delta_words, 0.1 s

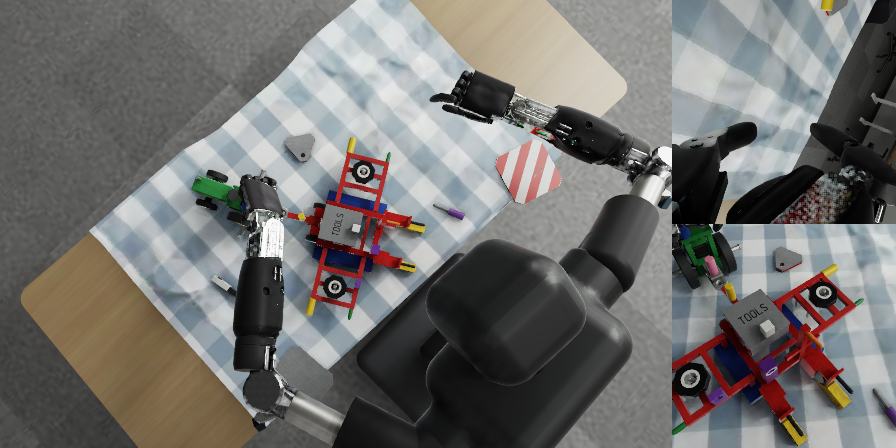R 215 962 350, -69 68 24, -69 -72 8, 41, tips 16 18 146, -1 83 140, -2 40 81, -17 39 79, -33 39 78. L -170 989 151, -34 93 11, 32 0 95, 67, tips 8 7 147, 23 95 138, 14 40 79, 28 40 75, 44 41 72. Camera 1104, 0 99 10, 100 0 0

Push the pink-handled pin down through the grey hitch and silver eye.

R right 0 tipaway 0 open 7t500500500i500500500 L left 3 up 6 away 4 tipaway 0 open 6t500501500i500499500
